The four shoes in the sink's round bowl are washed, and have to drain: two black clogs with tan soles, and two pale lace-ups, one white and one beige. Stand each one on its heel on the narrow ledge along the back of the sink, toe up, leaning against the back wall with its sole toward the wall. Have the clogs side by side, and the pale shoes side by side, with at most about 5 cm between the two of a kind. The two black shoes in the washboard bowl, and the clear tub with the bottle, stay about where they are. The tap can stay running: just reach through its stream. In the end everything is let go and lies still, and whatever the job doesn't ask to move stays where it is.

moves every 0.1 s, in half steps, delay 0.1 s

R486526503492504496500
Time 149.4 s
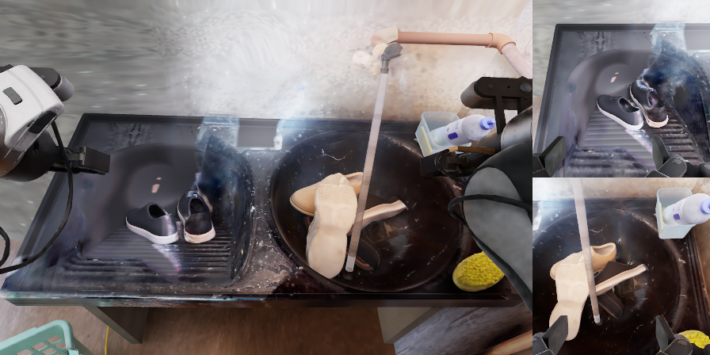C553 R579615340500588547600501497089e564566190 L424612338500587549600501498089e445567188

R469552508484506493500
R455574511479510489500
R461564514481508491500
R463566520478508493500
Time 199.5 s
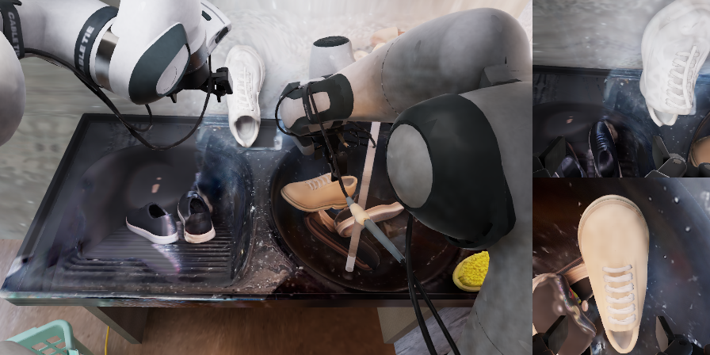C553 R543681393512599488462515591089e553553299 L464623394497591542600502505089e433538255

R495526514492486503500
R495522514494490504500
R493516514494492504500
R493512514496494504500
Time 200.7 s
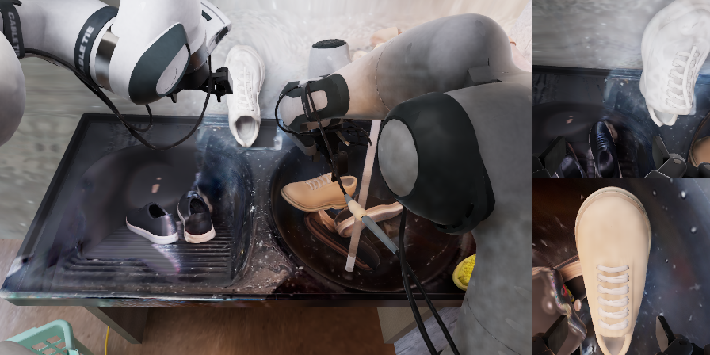C553 R543684395511598485456518588089e553557303 L464623394497591542600501505089e433538255

R496496496
R498496496
R498496496
R500496496
R500496496
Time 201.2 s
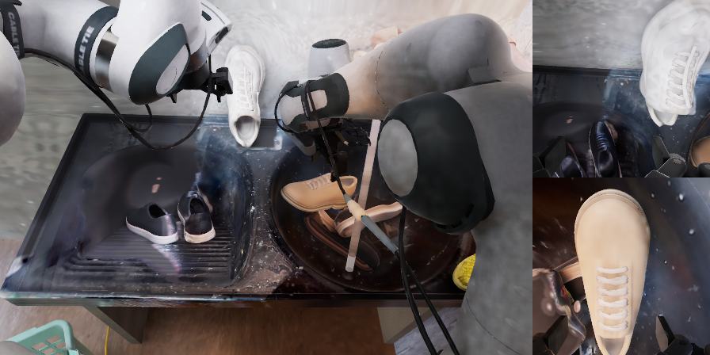C553 R542684395511598485456518588089e553557303 L464623394497591542600501505089e433538255

R500496496
R500496496
R500496496
R500498496
R500500496
R500500496
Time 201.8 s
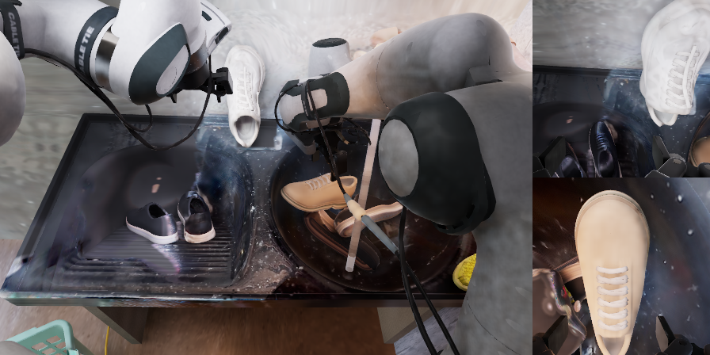C553 R542684395511598485456518588089e553557303 L464623394497591542600501505089e433538255

R500502496
R500502496
hold
hold
hold
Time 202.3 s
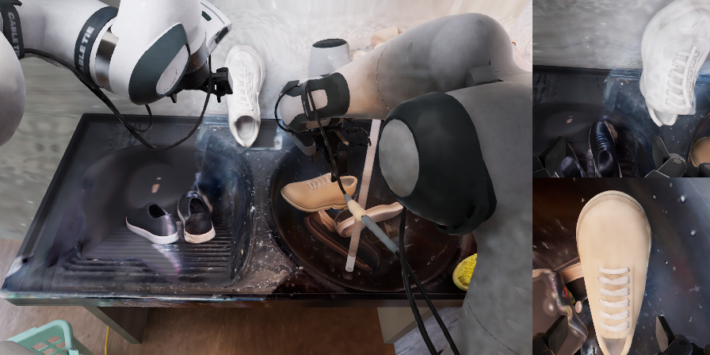C553 R542684395511598485456518588089e553557303 L464623394497591542600501505089e433538255

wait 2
R496506498502500494500
R492512494505498490500
R496522494505500490500
R502526498507500490500
R512530503506502492500
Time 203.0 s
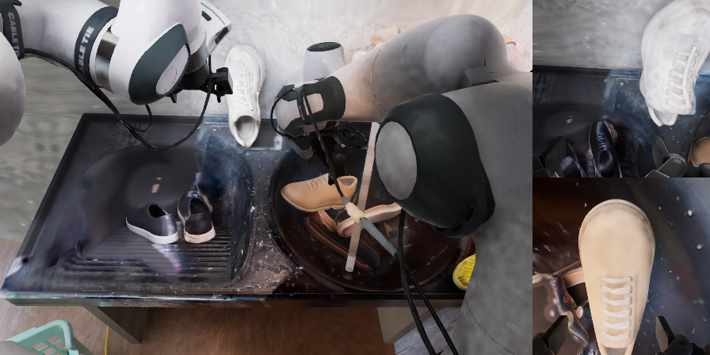C553 R540686392512598485455519587089e552557303 L464623394497591542600501505089e433538255

R516532507506504492500
R517542509506504494500
R517548509504504494500
R515552511504504494500
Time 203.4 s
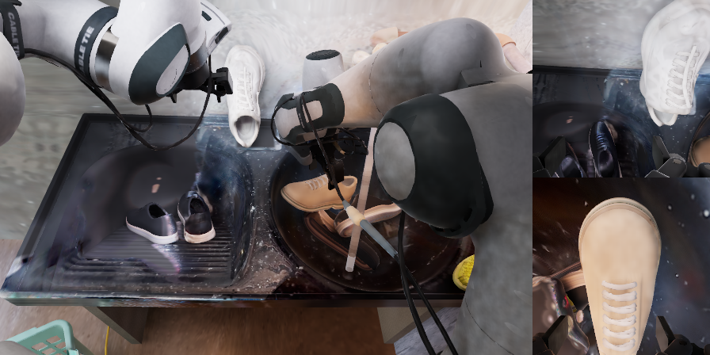C553 R541689391512598485455519587089e552557303 L464623394497591542600501505089e433538255

R513544513504504494500
R513540515504502494500
R511534517506502494500
R513532517506502494500
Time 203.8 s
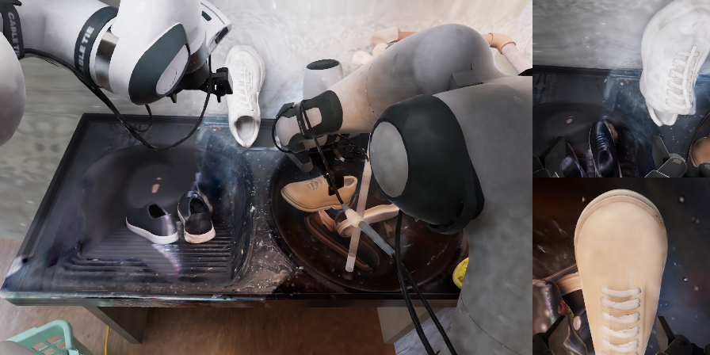C553 R541694390513598485455519587089e551558305 L464623394497591542600501505089e433538255

R513532515504504494500
R513534515504504494500
R513536515504504494500
R511530517504504494500
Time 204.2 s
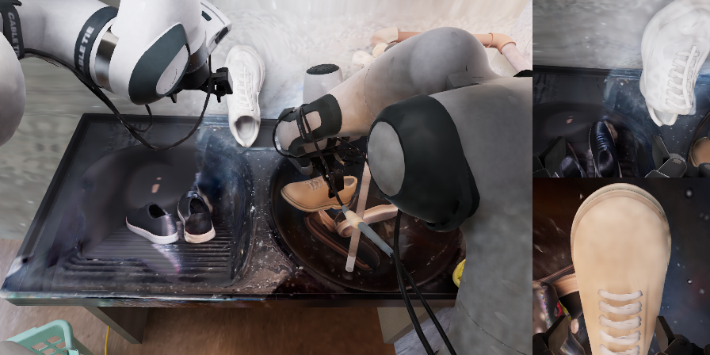C553 R542696390513598485455519587089e551559305 L464623394497591542600501505089e433538255

R511526517504504494500
R509520519506502494500
R509516519506502494500
R509514517504502494500
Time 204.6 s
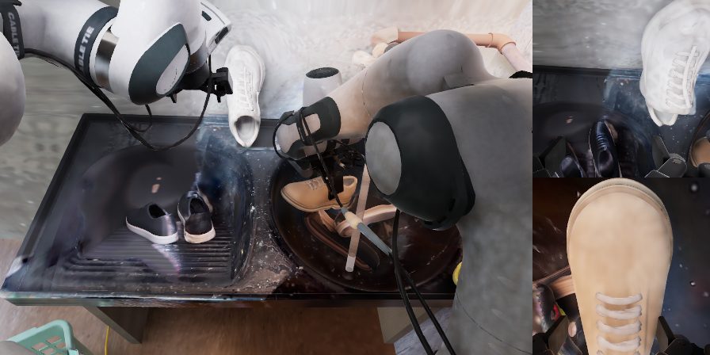C553 R542698390513598485455519587089e551560306 L464623394497591542600501505089e433538255

R509514517504504494500
R507514514504504496500
R505510512
R503506510
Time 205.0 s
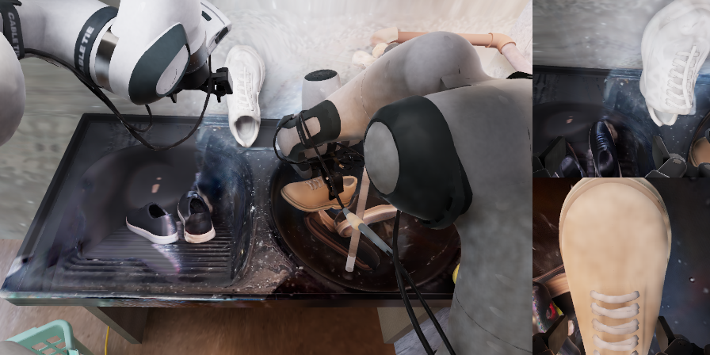C553 R543699391515598487457518588089e551560307 L464623394497591542600501505089e433538255

R502500508
R500498506
R500496504
hold
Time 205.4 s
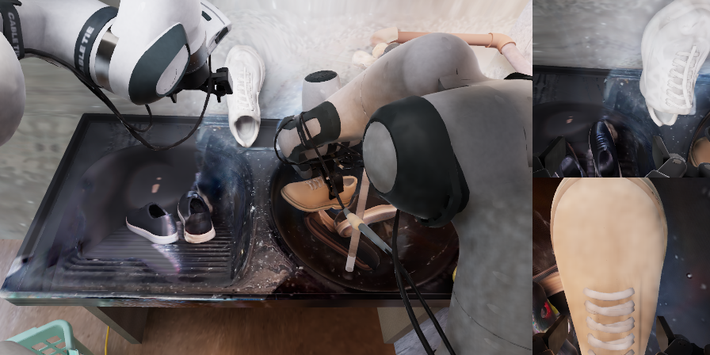C553 R543699392515598488457518589089e551561307 L464623394497591542600501505089e433538255

hold
hold
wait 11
R498500500500498500460
R498500500500498500460
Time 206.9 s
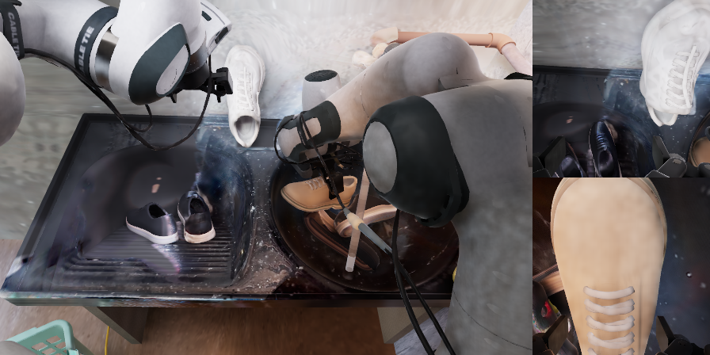C553 R544699392515598487457518589087e551561307 L464623394497591542600501505089e433538255

R498500500500498500460
R500500500500500500460
R502504496500500500460
R500508498500500500460
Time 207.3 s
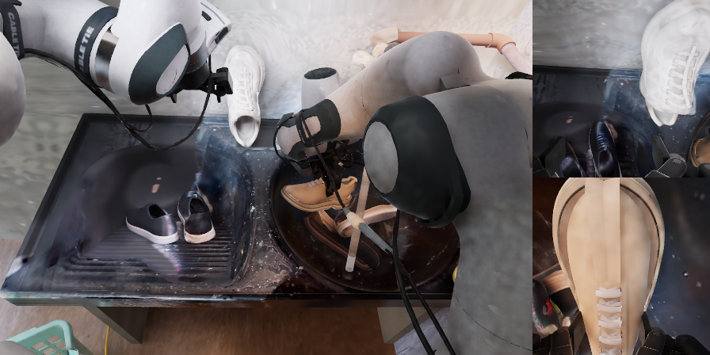C553 R543698392515598487457518588059e551561307 L464623394497591542600501505089e433538255

R500508498500500500460
R500508498500500500460
R500508498
R500508498
R500508498
R500508498
R500478498
R498446500
R498416502
R496386504
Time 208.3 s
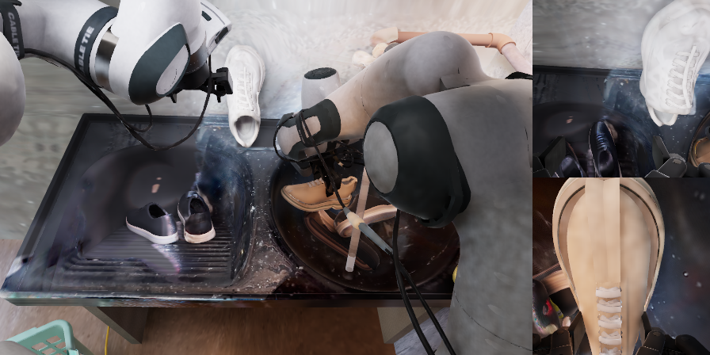C553 R543698392515598486457519588059e551560306 L464623394497591542600501505089e433538255

R496390506
R496410504
R498436500
R500456498
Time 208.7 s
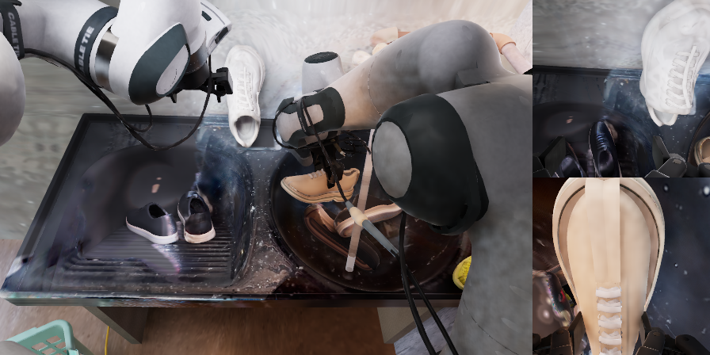C553 R543688393516598487457519589059e552557303 L464623394497591542600501505089e433538255

R500464498
R500466498
R498466500
R498472500
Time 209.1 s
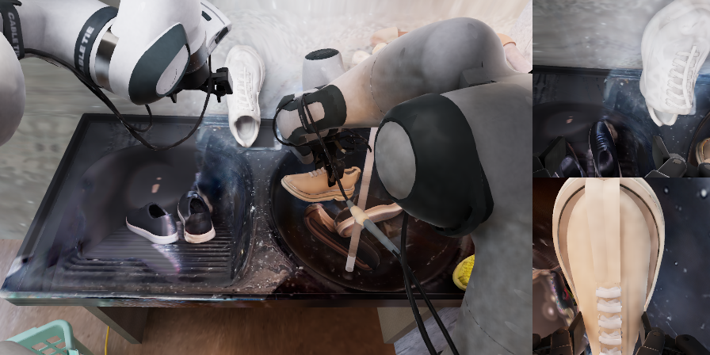C553 R543686393516598487458519589059e552556302 L464623394497591542600501505089e433538255

R498482500
R500494498
R500504498
R500508498
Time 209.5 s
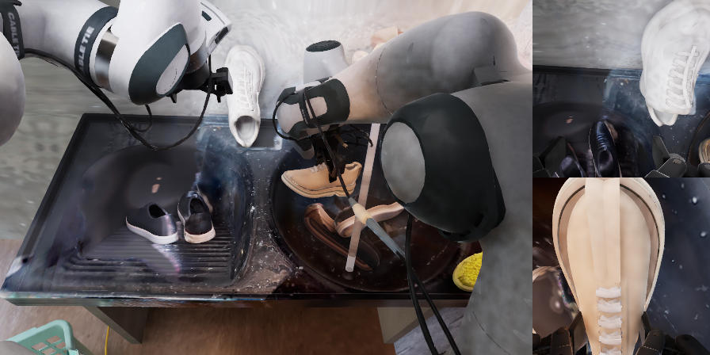C553 R543683393516598487457518588059e553555301 L464623394497591542600501505089e433538255

R498508498
R498508498
R498506500
R498506502
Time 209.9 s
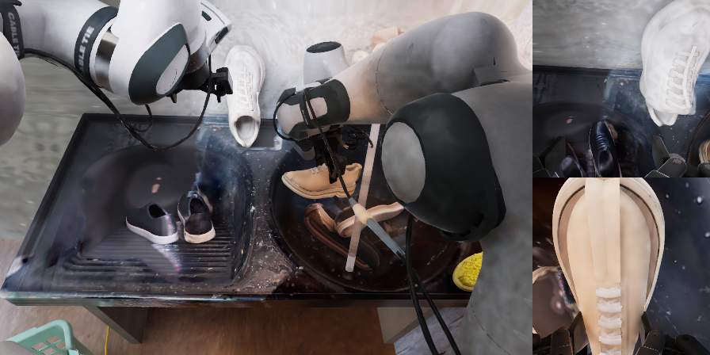C553 R543683392516598487457519588059e553555301 L464623394497591542600501505089e433538255

R498504504
R498504504
R498504504
R498470506510512503490
R496438506520526503490
R496418508528538504490
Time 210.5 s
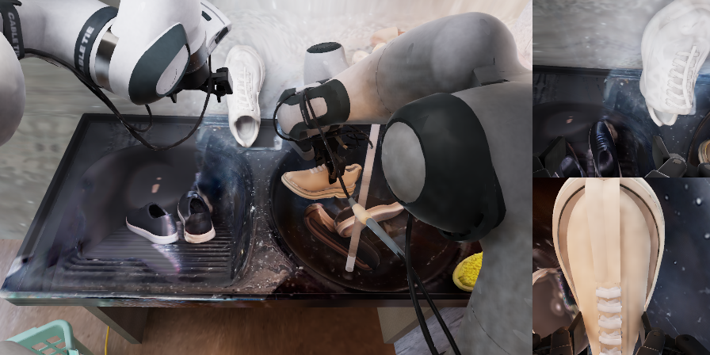C553 R542682393514598488460516590059e553554299 L464623394497591542600501505089e433538255

R496406502532546506490
R494410498534550508490
R492418496534550508490
R490428497533552510490
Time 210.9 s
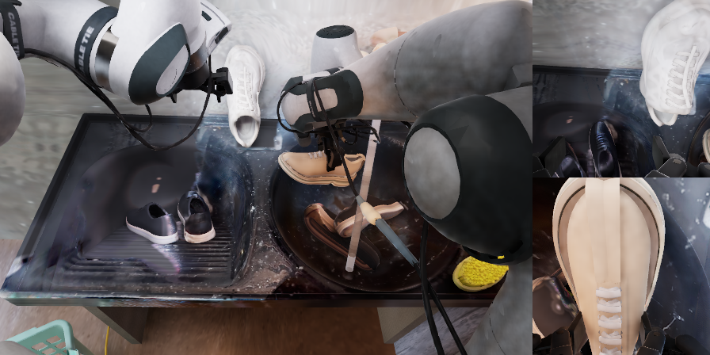C553 R541670396509600501479501598059e555549292 L464623394497591542600501505089e433538255

R488436499533552510490
R484440501531552512490
R484442503531552514490
R482444505531552514490
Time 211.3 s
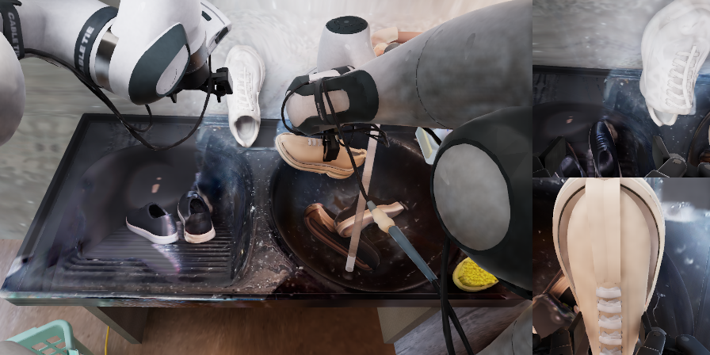C553 R539662398505599514504486599059e556545284 L464623394497591542600501505089e433538255

R482444507531552516490
R481446509531552516490
R481446511531552516490
R481448511529552518490
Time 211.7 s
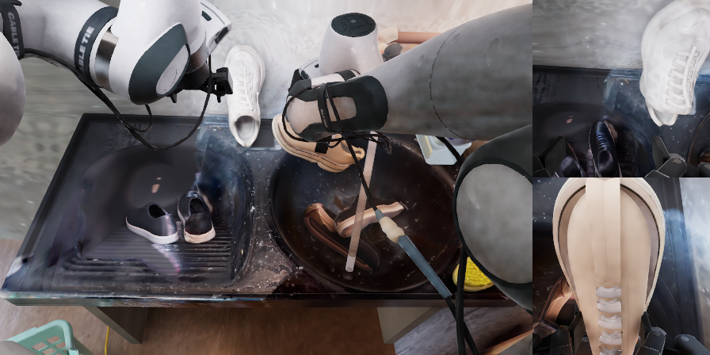C553 R536656400502596526529474592059e557542279 L464623394497591542600501505089e433538255

R481450511529552518490
R481452511529550520490
R481452513529550520490
R479454511527550522490
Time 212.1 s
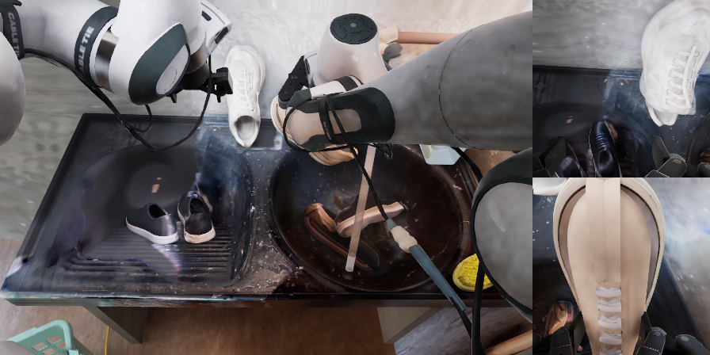C553 R533651403501593538553468578059e558541275 L464623394497591542600501505089e433538255

R477456513527550524490
R475456512527550524490
R475458512526550526490
R473460510526548528490
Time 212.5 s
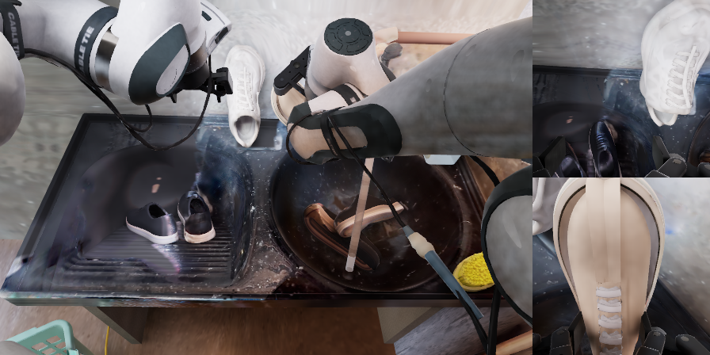C553 R529646406502588548574467558059e558541273 L464623394497591542600501505089e433538255

R471462510524548530490
R471464510524546530490
R469464510524546532490
R467466510522546533490
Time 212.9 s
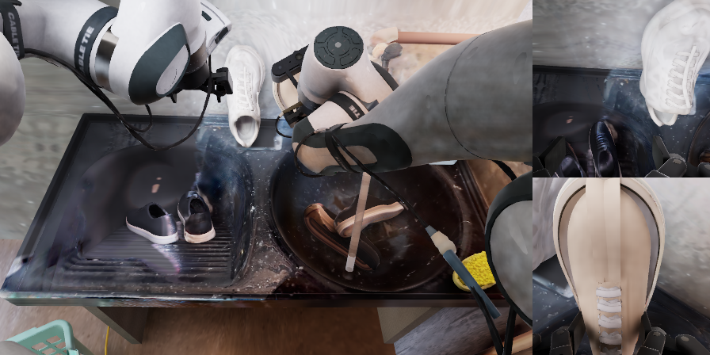C553 R526643408503583556589473536059e558540273 L464623394497591542600501505089e433538255

R467468508522544533490
R465472510522544535490
R467474512520542535490
R473476512516530527490
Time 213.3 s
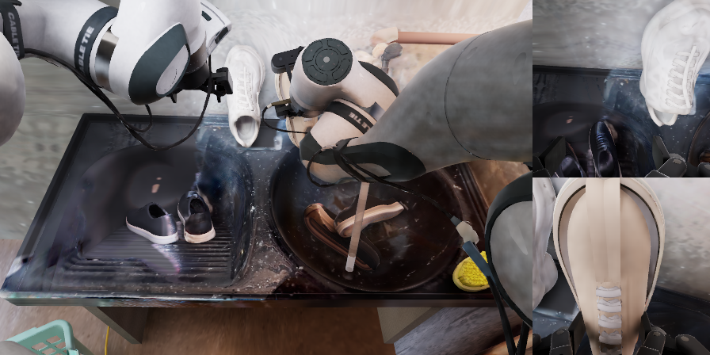C553 R523641409503578563598486512059e558540273 L464623394497591542600501505089e433538255

R477480517513522521490
R479484521513518519490
R476488525511516517490
R476492529511516517490
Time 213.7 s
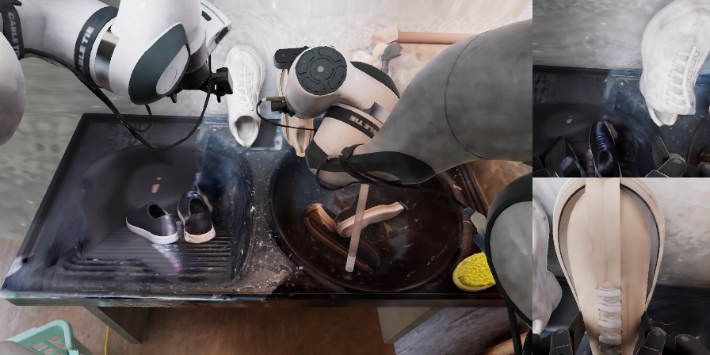C553 R521640409504575566600495501059e558541273 L464623394497591542600501505089e433538255

R476496533511516517490
R478496529509510513490
R480494525507506508490
R483492521506502506490
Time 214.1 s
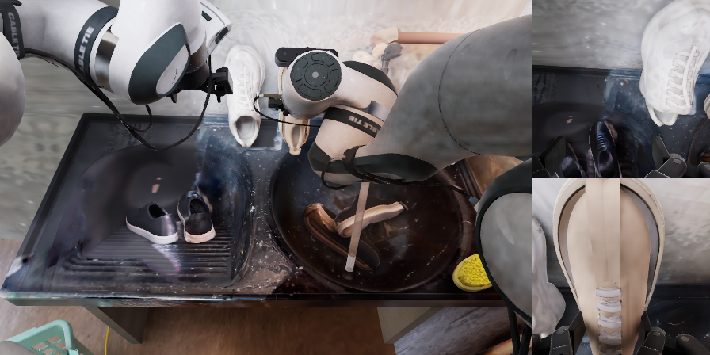C553 R520641411504574567600500494059e558541274 L464623394497591542600501505089e433538255

R485490519506500504490
R487490517506500504490
R487490515
R489492513
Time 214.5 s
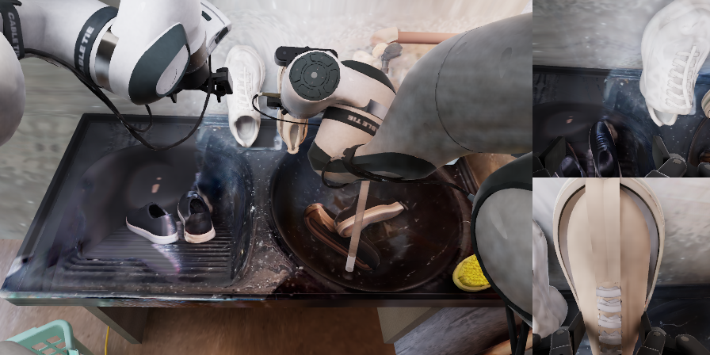C553 R519640412503573568600502494059e557541275 L464623394497591542600501505089e433538255

R493496510
R498498506
hold
hold
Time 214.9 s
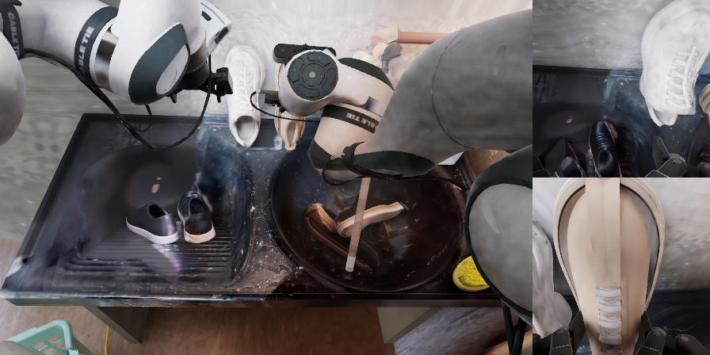C553 R518639413502572569600503494059e557542276 L464623394497591542600501505089e433538255

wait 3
R501508514498498498490
R500516528496496498490
R500522538496494498490
R500524540496494498490
